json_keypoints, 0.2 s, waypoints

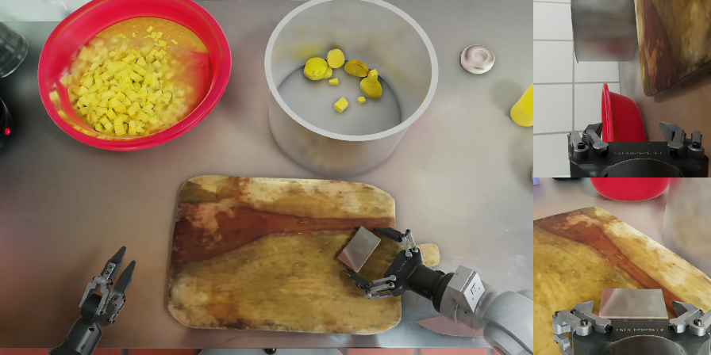R 310 -170 40, 51 65 -57, 79 -62 -1, 101. L 282 255 99, 92 -35 -17, -16 6 -99, 75. Camera 152 1 873, 34 1 -94, 0 -100 -1
{"right": {"points": [248.8, -247.6, 108.5, 262.2, -132.5, 40.5, 356.9, -207.2, 39.8]}, "left": {"points": [171.3, 296.5, 119.8, 274.3, 257.7, 52.4, 289.4, 251.6, 146.0]}}

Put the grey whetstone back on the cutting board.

{"right": {"points": [248.7, -247.6, 108.4, 261.6, -132.3, 40.3, 357.3, -207.7, 39.6]}, "left": {"points": [171.4, 296.6, 119.6, 274.3, 257.7, 51.7, 289.5, 251.5, 146.6]}}
